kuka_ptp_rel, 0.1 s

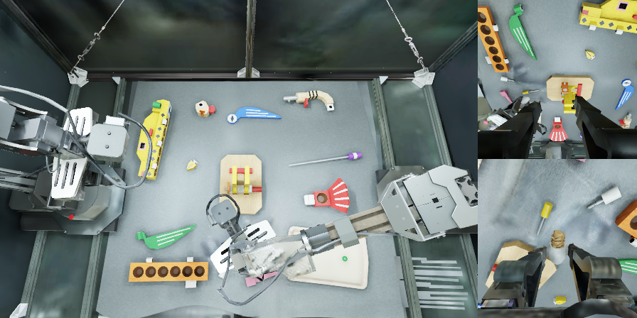R joints 17 32 -16 -14 71 81, -116 32 83, 22 14 -97, -53 85 0, 25. L joints 0 -39 19 0 91 -1, 3 272 315, -1 -31 -95, 100 1 -1, 33. Camera -146 29 828, 32 1 -95, 1 -100 0

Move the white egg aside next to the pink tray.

R: PTP_REL {A1 0.98, A2 -1.45, A3 2.70, A4 -0.24, A5 -0.83, A6 1.54}
R: GRIP(0.0)
L: GRIP(33.6)
